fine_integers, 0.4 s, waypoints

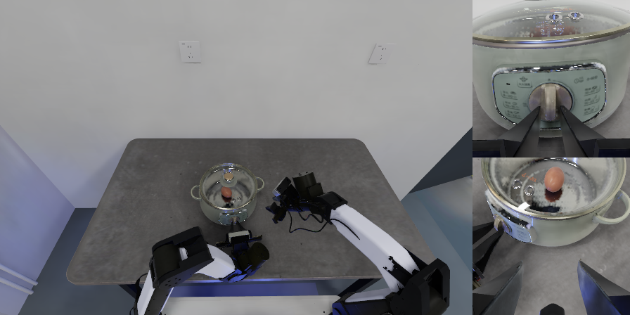R 321 -96 196, 43 53 -73, 77 -63 0, 45. L 301 32 83, 96 18 -21, 18 -98 -4, 17. Camera -120 52 884, 70 -3 -72, -2 -100 2
32091,-9620,19610,-24004,-11363,-9529,4494,30144,3192,8305,-23286,-1631,-18779,1715

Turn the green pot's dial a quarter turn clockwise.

32075,-9630,19607,-24003,-11374,-9528,4490,30209,3113,8248,-19604,6394,-14721,0
